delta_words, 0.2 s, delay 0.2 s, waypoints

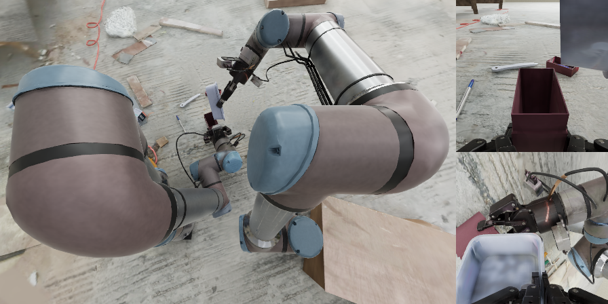R -45 505 396, -59 62 -51, -1 -64 -77, 5. L -90 694 386, -32 54 78, 93 0 37, 54. Camera 754, -2 94 34, 100 2 0

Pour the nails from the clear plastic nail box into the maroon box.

R right 1 down 2 away 5 tipnear 1 cw 2 tipright 2 close 4 L right 0 tipaway 0 close 40
